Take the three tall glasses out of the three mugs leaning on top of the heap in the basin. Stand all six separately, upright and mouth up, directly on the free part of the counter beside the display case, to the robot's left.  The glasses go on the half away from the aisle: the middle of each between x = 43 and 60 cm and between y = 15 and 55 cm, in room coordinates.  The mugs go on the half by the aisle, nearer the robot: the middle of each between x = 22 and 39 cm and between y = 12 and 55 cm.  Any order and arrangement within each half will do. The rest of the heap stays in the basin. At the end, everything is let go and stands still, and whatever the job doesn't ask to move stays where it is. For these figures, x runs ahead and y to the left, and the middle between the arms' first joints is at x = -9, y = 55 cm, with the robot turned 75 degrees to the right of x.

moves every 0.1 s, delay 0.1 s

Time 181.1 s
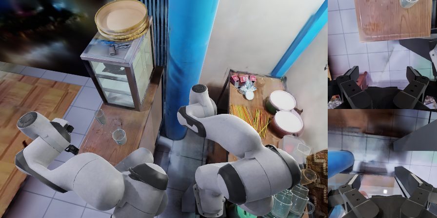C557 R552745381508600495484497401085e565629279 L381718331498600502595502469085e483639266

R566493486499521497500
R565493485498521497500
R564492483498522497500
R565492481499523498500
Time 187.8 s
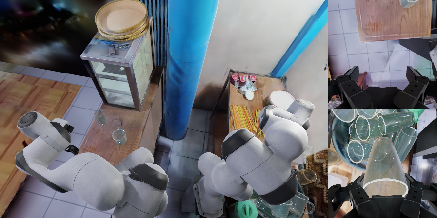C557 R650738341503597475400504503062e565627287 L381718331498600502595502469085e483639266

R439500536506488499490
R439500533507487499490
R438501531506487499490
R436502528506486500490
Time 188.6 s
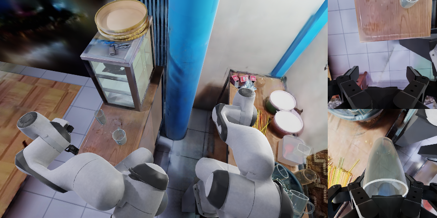C557 R597738370511599495408508461062e557633266 L381718331498600502595502469085e483639266

R434502520506484503490
R434501519505485503490
R433501519505486503490
R432501520505487503490
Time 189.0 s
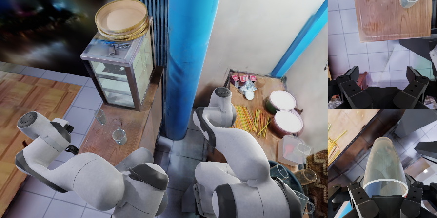C557 R568738379507600505420509441062e562634264 L381718331498600502595502469085e483639266

R432501521505488504490
R433501519504489504490
R433500519504490505490
R432500519504491505490
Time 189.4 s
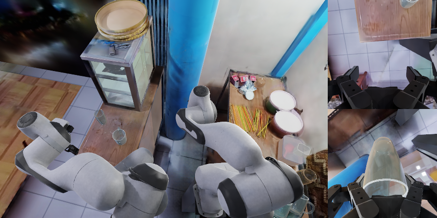C557 R539738388500599513432510427062e564630274 L381718331498600502595502469085e483639266

R432500518503492505490
R432501518503493506490
R432500518503493506490
R432501518503494506490
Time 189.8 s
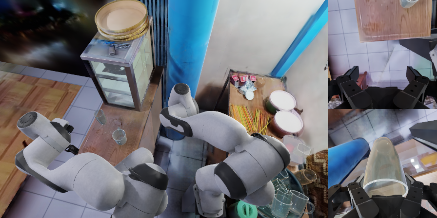C557 R510738396490598518442509419062e562627289 L381718331498600502595502469085e483639266

R432500518502495506490
R432500519503496506490
R433500519503496506490
R431500518502497506490
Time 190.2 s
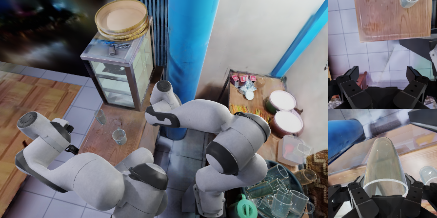C557 R481738404480596521448507415062e556628307 L381718331498600502595502469085e483639266

R432500519502498506490
R432500520502499506490
R432501518502499507490
R431500518501499507490
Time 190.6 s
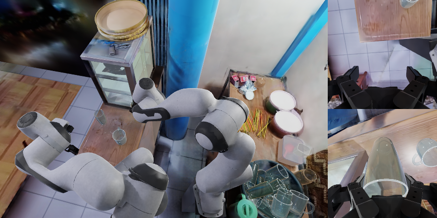C557 R452738412470593523450505414062e549634327 L381718331498600502595502469085e483639266

R431499520501500507490
R432501520501501506490
R434504518502501506490
R447517515502500504490
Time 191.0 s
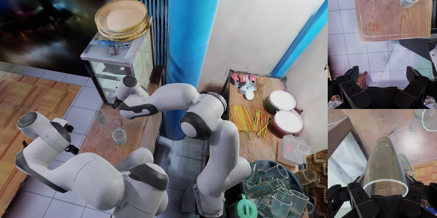C557 R423739420460589524450501414062e537646342 L381718331498600502595502469085e483639266

R460529513501500504490
R479546509
R490553506
R498552501
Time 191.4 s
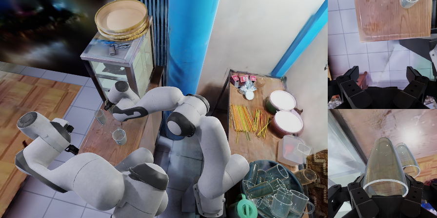C557 R409755424457587525450499413062e526661350 L381718331498600502595502469085e483639266

R497545501
R498530502
R498519502
R499510501
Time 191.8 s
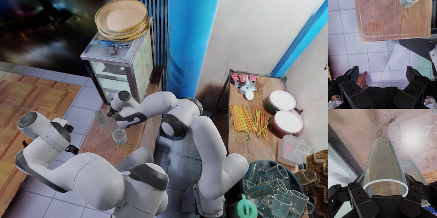C557 R409773424457587525450500414062e521670353 L381718331498600502595502469085e483639266

R499508500
R499505501
R500504500
R500504500
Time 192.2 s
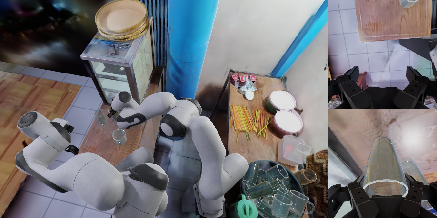C557 R408774425456586525450500414062e520671353 L381718331498600502595502469085e483639266

R500504500
R500504500
R500504500
R500504500
R500504500
R500502500500500500520
R500500500500500500520
R500500500500500500520
R500499500500500500513
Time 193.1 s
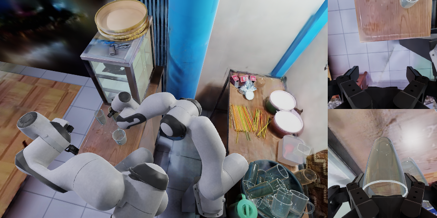C557 R408774425456586525450500414073e520671353 L381718331498600502595502469085e483639266

R502493499
R504486498
R509469494
R513457492
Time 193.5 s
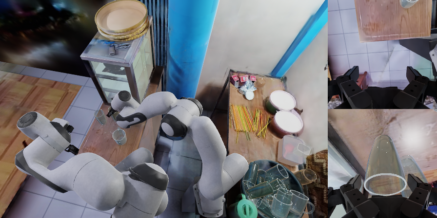C557 R409770425456586526450500414082e522667352 L381718331498600502595502469085e483639266

R526449488500498498500
R537449486500497496500
R555466483501495494495
R564480481501493492495
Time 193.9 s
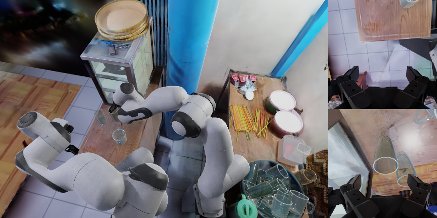C557 R421749420459588525452503412081e532651344 L381718331498600502595502469085e483639266

R570496480501493491460
R569497482501492491460
R569497481501492491460
R570497481501492491466
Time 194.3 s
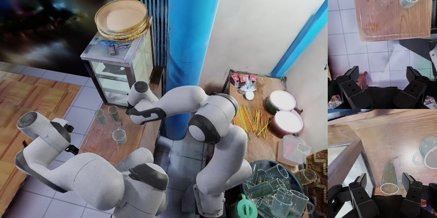C557 R449745412469592523464510407058e546637332 L381718331498600502595502469085e483639266

R570497481501493491476
R569498481500494491486
R568498482500495491500
R568497483499496491500
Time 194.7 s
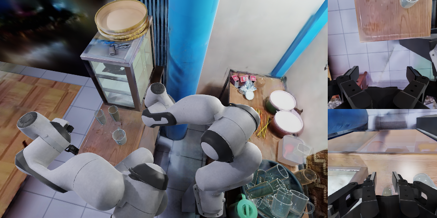C557 R479744404480596520475515404029e555629313 L381718331498600502595502469085e483639266

R569497483499496492500
R570497483498497492500
R570498482498498491500
R569498482497498491500
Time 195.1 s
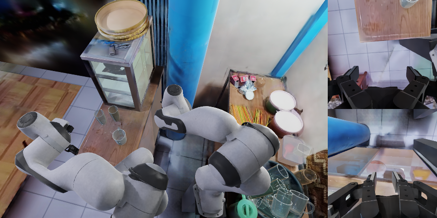C557 R508743397492598517482515403029e559627294 L381718331498600502595502469085e483639266

R569497483496499492500
R570497483496500492500
R570497483495501492500
R568497482495502493500
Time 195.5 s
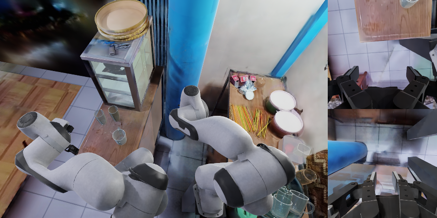C557 R537742389504599510484511402029e562629279 L381718331498600502595502469085e483639266

R569496482493503494500
R569496481493504494500
R568496480492505495500
R567496480492505496500
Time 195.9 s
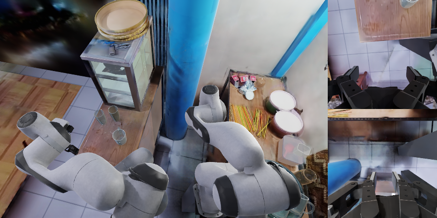C557 R566740380513599499479502402029e562631271 L381718331498600502595502469085e483639266

R568495480491506497500
R568494480490508497500
R566494478489508498500
R564496476489507499500
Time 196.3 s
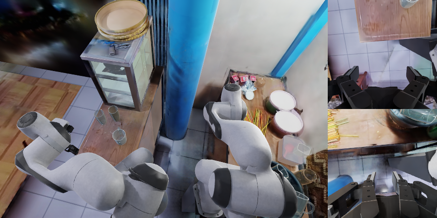C557 R595738370516597484468489406029e559631272 L381718331498600502595502469085e483639266

R563498472490507501500
R562498468490507502500
R560500464490507504500
R558500462490507505500
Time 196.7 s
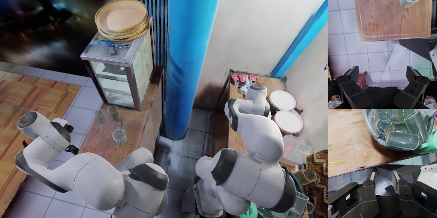C557 R621737355510594467458474413029e561629280 L381718331498600502595502469085e483639266

R554502459490506507500
R552502456490506508500
R550503453491506510500
R550504452491505510500
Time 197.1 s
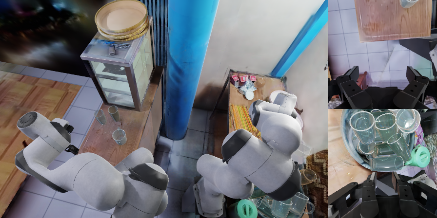C557 R643738336496589454454457422029e570627291 L381718331498600502595502469085e483639266

R549504451491505510500
R547505452491505510500
R548504452491505511500
R549504451491505511500
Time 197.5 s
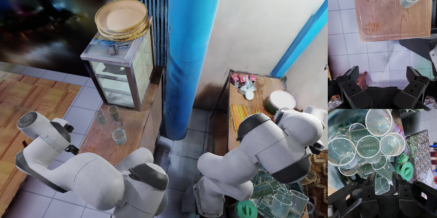C557 R663740313478580444456441433029e584629304 L381718331498600502595502469085e483639266

R546505454492505510500
R543507456493506510500
R527517465495504507500
R515527472496502504500
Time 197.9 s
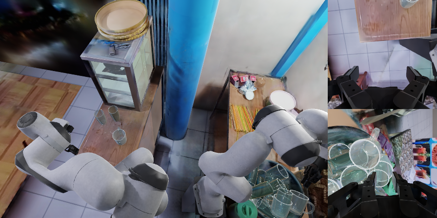C557 R681743293462569438461428443029e602636316 L381718331498600502595502469085e483639266

R501526485
R499517491
R499505497
R499502499
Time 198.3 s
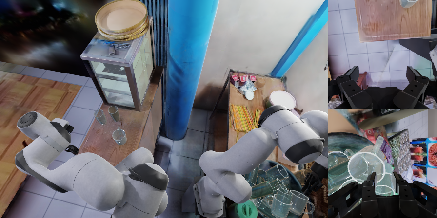C557 R682751286460566437462425446029e609641320 L381718331498600502595502469085e483639266

hold
hold
R498504496
R496507492
R493516483
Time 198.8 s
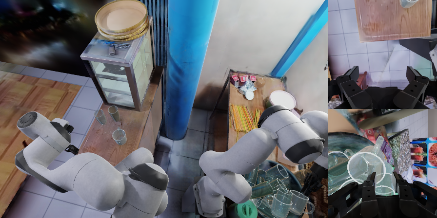C557 R682752286460566437462425446029e609641320 L381718331498600502595502469085e483639266

R491522477501500500500
R491523476
R492519479
R495511488
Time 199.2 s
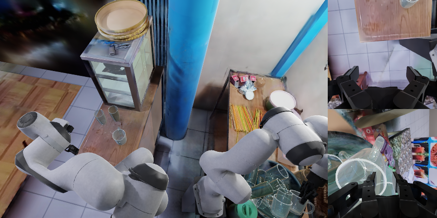C557 R678760277460567437462426445029e610641318 L381718331498600502595502469085e483639266

R496508493
R499504497500499500470
R500502498500500500470
R500501499500500500474
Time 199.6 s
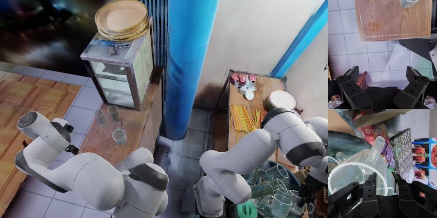C557 R676763274460567437462426445021e611642318 L381718331498600502595502469085e483639266

R500501499500500500484
R500501500500500500493
R499501500500500500493
R500494499500500500493
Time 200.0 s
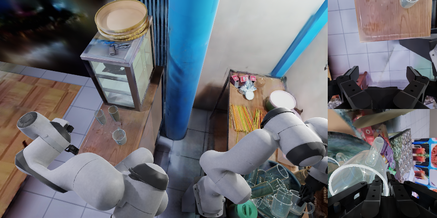C557 R677763274460567437462426445007e611641317 L381718331498600502595502469085e483639266

R501488498
R503472496
R505461496
R505452496
R504452497
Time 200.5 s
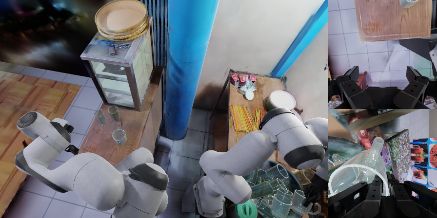C557 R678751273460567438462426445007e606638314 L381718331498600502595502469085e483639266

R503464497
R502477498
R501492499
R500497500
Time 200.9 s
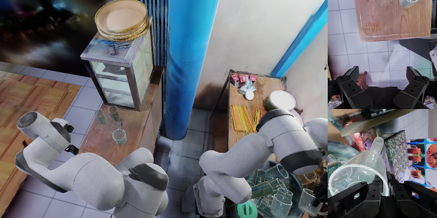C557 R679739272460567438462426445007e601634310 L381718331498600502595502469085e483639266

R501498500
R500498499
R501498499
R501498499
R501498499
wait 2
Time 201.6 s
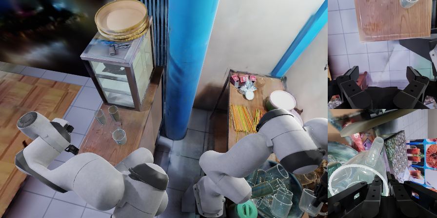C557 R679739272460567437462426445007e601634310 L381718331498600502595502469085e483639266

hold
R500492500
R499486500
R495472506501499499493
R492464512502498499493
R481471527505495497493
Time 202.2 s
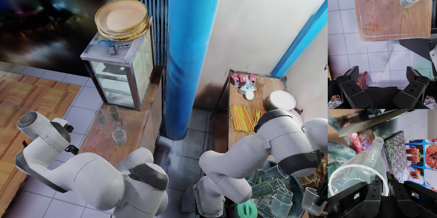C557 R678730273461568437462426444007e596632307 L381718331498600502595502469085e483639266

R473485538506493496493
R463501550507492494493
R461506555508491493493
R460507557510490493493
